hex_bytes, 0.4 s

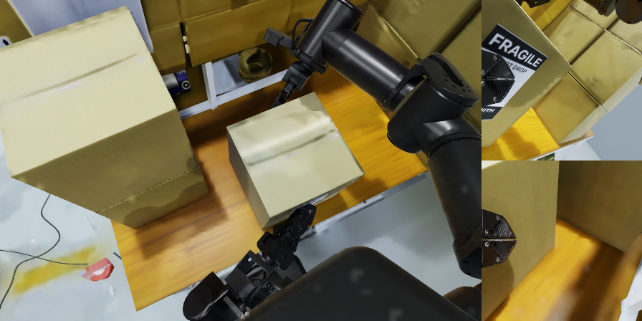R 87 708 420, -45 78 -43, 36 60 71, 0. L 175 717 152, 67 1 74, 52 71 -47, 0. Camera 896, 0 93 37, 100 0 0

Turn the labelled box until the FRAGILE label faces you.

8237DC8197F87EF7F5FFF80981C8217FA80E853FFF
